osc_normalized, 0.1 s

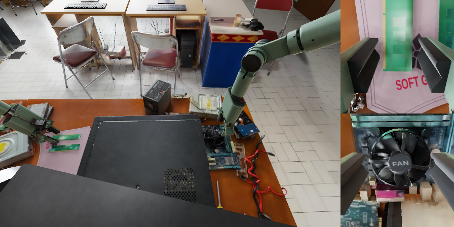R 532 -135 108, 0 0 -100, -97 -25 1, 60. L 371 629 24, 9 -32 -94, -96 -29 1, 38. Base. Head 12 52. Camera 103 12 708, 60 12 -79, 21 -98 1

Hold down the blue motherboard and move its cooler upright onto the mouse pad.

[0.000, 0.000, 0.000, 0.000, 0.000, 0.000, -0.65, 0.000, -0.002, 0.001, 0.000, 0.000, 0.000, -0.08, 0.000, 0.000, 0.000, 0.000, 0.000]
